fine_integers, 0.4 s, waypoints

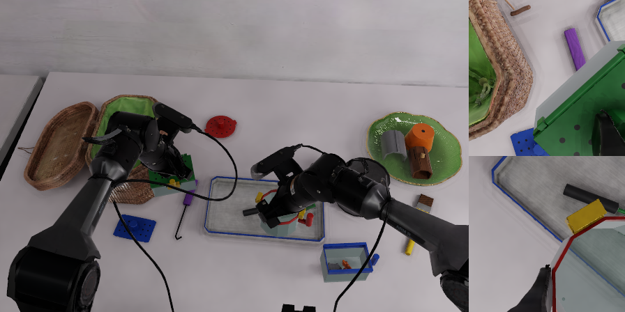R 286 -8 163, 31 25 -92, 64 -77 0, 83. L 337 224 208, 37 -10 -92, -48 -87 -10, 18. Camera -217 56 957, 62 4 -78, 6 -100 0
28567,-812,16292,-27750,-10040,-5749,8282,33695,22407,20849,-29719,8009,-6188,1799

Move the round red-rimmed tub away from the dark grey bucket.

18135,5881,10849,-26576,-11848,-5886,4216,41751,33444,21970,-28064,10423,-7160,0
